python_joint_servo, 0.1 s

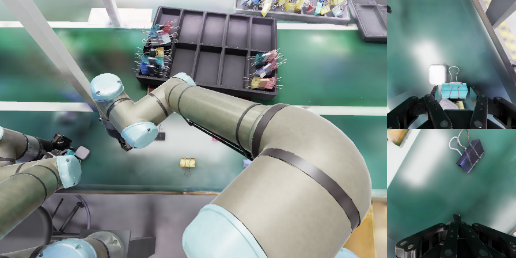R joints 133 -57 91 -126 -80 -83, 357 277 41, -11 13 -99, -80 -60 1, 0. L joints 102 -93 148 -155 -95 -49, 314 485 28, 18 -5 -98, -87 47 -19, 65. Camera 81 18 777, 43 1 -90, 2 -100 0
right.servo_j([2.318, -0.994, 1.594, -2.199, -1.401, -1.450])
right.gripper.move(0.000)
left.servo_j([1.783, -1.631, 2.583, -2.710, -1.665, -0.864])
left.gripper.move(0.065)

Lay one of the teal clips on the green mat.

left.servo_j([1.780, -1.618, 2.586, -2.725, -1.664, -0.867])
